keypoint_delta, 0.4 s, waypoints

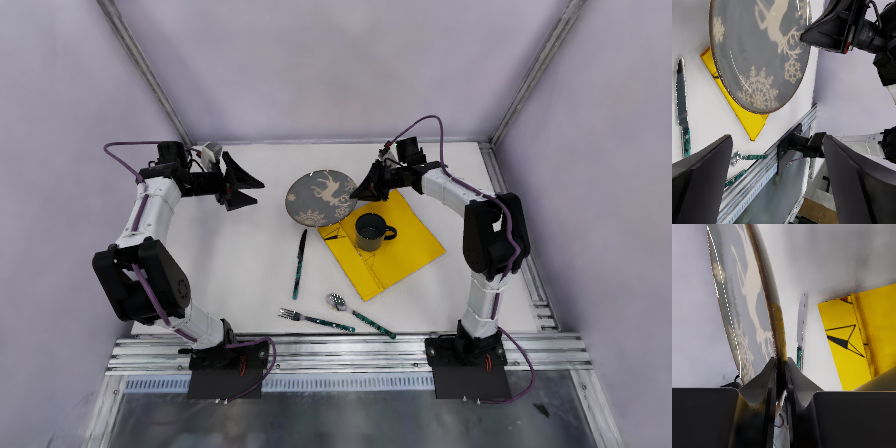R 43 719 523, -82 53 24, 53 85 -6, 6. L -221 627 470, 79 44 43, 46 -89 6, 67. Camera 855, -2 86 51, 100 2 0

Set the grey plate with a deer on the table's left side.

R493483500490485480480476484 L497513502501491499509494494
